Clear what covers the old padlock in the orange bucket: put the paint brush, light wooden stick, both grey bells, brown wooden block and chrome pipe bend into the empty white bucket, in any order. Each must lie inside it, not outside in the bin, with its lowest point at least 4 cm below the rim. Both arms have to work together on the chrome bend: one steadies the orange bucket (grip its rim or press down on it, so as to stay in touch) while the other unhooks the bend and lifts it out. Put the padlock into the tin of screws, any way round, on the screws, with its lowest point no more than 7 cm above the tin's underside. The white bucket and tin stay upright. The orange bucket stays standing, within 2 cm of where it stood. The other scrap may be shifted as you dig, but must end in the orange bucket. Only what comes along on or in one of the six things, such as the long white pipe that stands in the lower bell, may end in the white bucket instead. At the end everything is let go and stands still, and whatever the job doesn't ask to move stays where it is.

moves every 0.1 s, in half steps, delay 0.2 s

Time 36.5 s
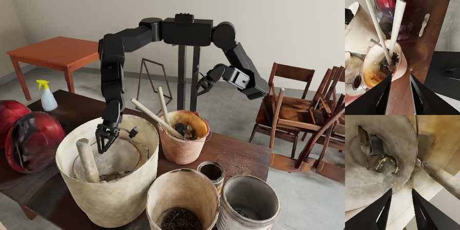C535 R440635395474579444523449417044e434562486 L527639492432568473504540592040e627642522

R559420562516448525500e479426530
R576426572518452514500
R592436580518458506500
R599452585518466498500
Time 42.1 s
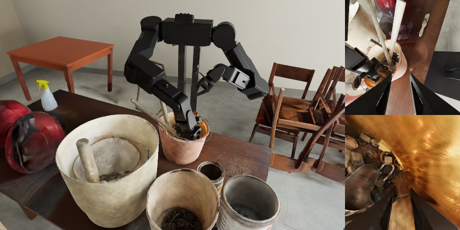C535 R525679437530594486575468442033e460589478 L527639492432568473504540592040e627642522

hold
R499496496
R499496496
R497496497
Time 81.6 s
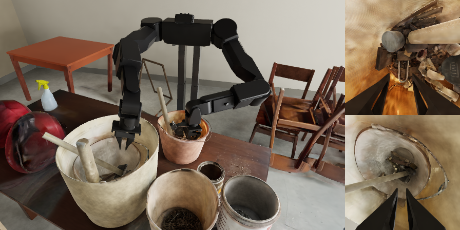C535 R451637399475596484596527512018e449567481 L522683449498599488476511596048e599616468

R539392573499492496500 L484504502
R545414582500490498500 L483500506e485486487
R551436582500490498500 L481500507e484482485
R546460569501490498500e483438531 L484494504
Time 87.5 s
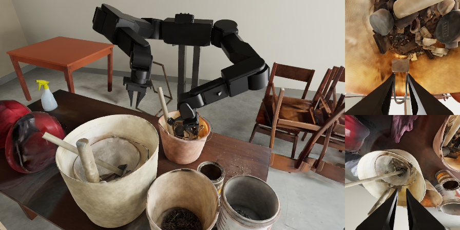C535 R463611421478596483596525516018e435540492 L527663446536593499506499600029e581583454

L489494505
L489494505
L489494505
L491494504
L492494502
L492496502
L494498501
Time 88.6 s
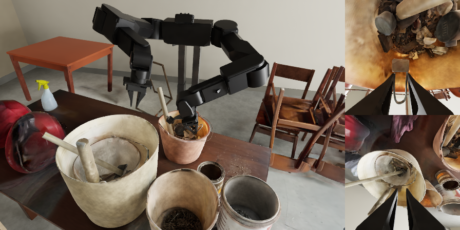C535 R463611421478596483596525516018e435540492 L526662447535594497510499600030e580578454

L505474480496516501490
L513450462492532502490
L524416430484542504490
L535398409481552507490e530384511
L546418386483540506490e524396515
L555436365483530498490
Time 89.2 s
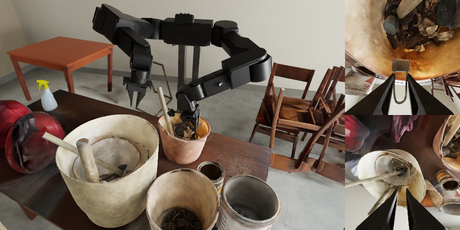C535 R463611421478596483596525516018e435540492 L526650438524595482542507591030e581570454

L553488357494510500490
L553516355496494499490
L544530361496488501490
L528540380500490500490
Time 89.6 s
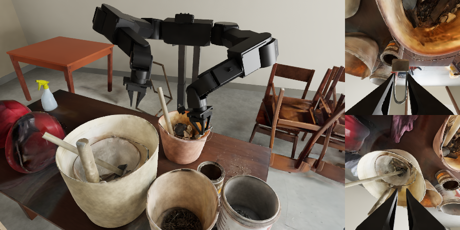C535 R463611421478596483596525516018e435540492 L535643412521593469559513580029e580561455

L520544413500490500490
L519546436498488500490e453544493
L521544462500492498490e472538497
L516546480502490501490
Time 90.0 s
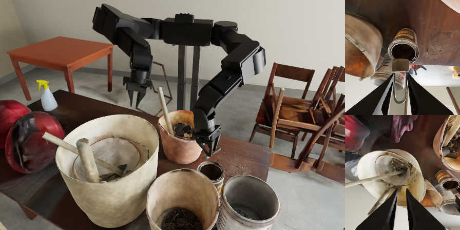C535 R463611421478596483596525516018e435540492 L538652393521593469558514580029e571569453

L512524489
L511506493
L511500495
L511502495
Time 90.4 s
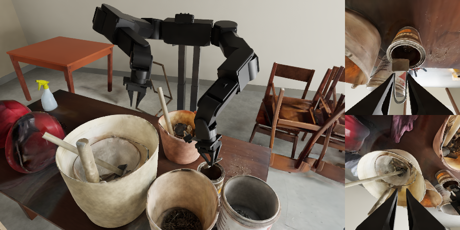C535 R463611421478596483596525516018e435540492 L538657392521593471556513582029e568573453

L511500495
L507500496
L504502499
hold
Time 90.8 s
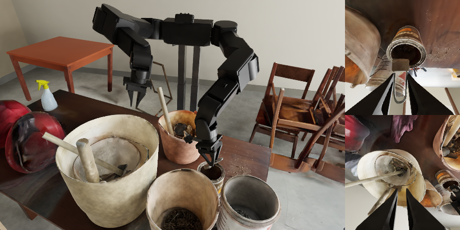C535 R463611421478596483596525516018e435540492 L539657392522593471555513582029e568573453

hold
hold
L497514505
L494528508
L493548512
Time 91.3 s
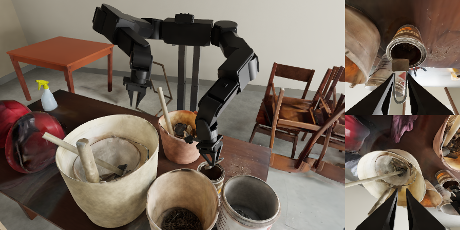C535 R463611421478596483596525516018e435540492 L539657391522593470555514582029e568574453

L493560512
L496556507
L499548502
L502538500
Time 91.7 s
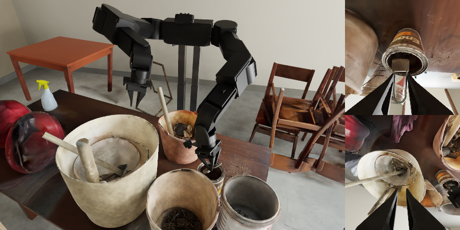C535 R463611421478596483596525516018e435540492 L538667393521593471555514582029e566579453

L502532500
L500530500
L498528500
L499518502
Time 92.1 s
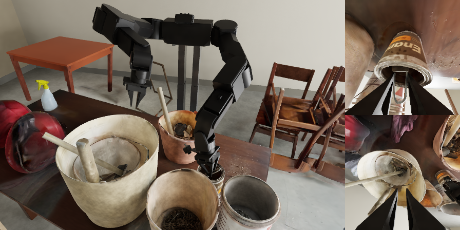C535 R463611421478596483596525516018e435540492 L538674392521593470555514583029e563583453

L500508500
hold
hold
hold
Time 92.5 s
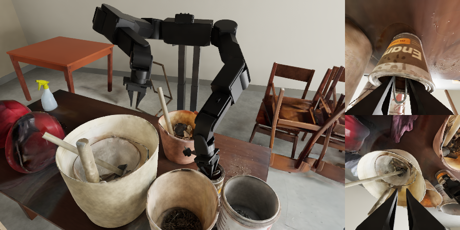C535 R463611421478596483596525516018e435540492 L539676392521593471555513583029e562585454

hold
hold
hold
hold
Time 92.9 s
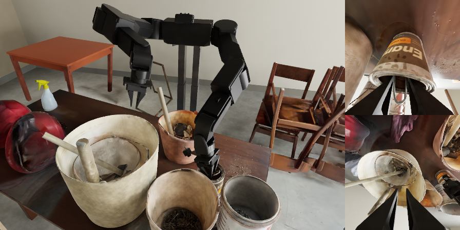C535 R463611421478596483596525516018e435540492 L538676392522593470555513582029e561585454

hold
L500500500500500500514
L500500500500500500507
L500500500500500500506
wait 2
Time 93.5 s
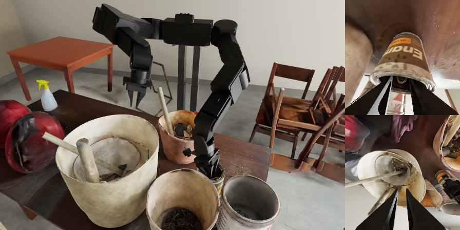C535 R463611421478596483596525516018e435540492 L538676392522593470555513582036e561585454

hold
hold
hold
L500472500
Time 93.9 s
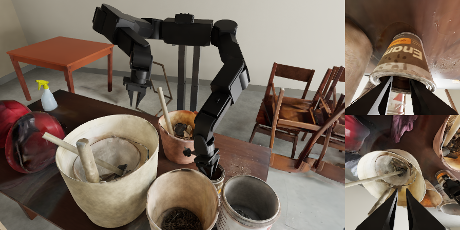C535 R463611421478596483596524516018e435540492 L539675392523593470555513582036e562583453

L498442499
L494416500503500505500
L500396494502500508500
L512398507512498514500
L513406528521498519500
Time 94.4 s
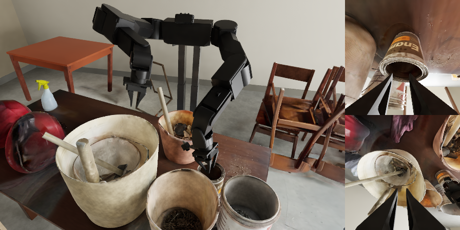C535 R463611421478596483596524516018e435540492 L537663392522593471556512582036e565577453

L512424524517498518500
L511442518514498515500
L506474515510498508500
L503490505
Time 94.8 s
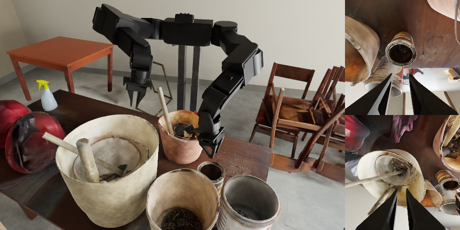C535 R463611421478596483596524516018e435540492 L539648397514598484555506583036e571568453

L503496503
L502496501
L502496501
L502496501
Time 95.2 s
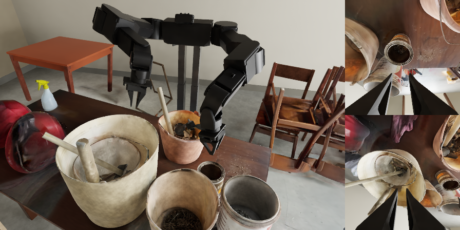C535 R463611421478596483596524516018e435540492 L539647398513598485555506584036e572566454

L504496501
L504496499
hold
hold
hold
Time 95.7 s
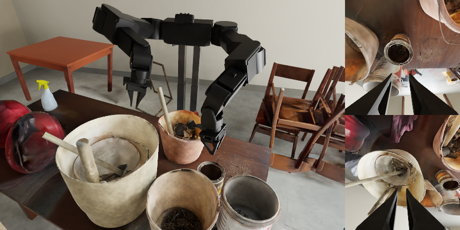C535 R463611421478596483596524516018e435540492 L539647398512598485554506584036e573566454

hold
hold
hold
hold
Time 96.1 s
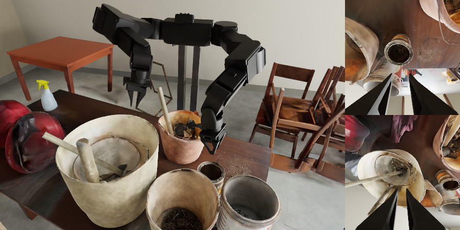C535 R463611421478596483596524516018e435540492 L539647398512598485554506584036e573566454

hold
hold
hold
hold
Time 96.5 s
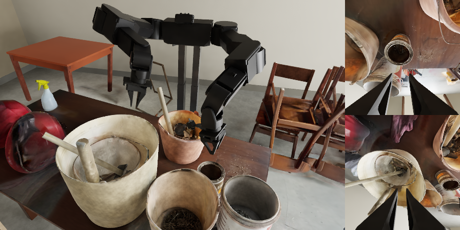C535 R463611421478596483596524516018e435540492 L539647398512598485554506584036e573566454

hold
hold
hold
hold
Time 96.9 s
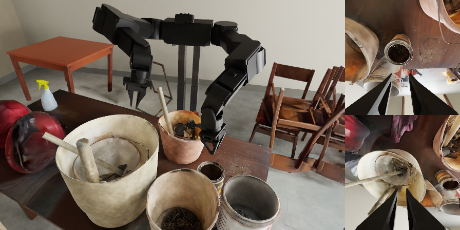C535 R463611421478596483596524516018e435540492 L539647398512598485554506584036e573566454

done
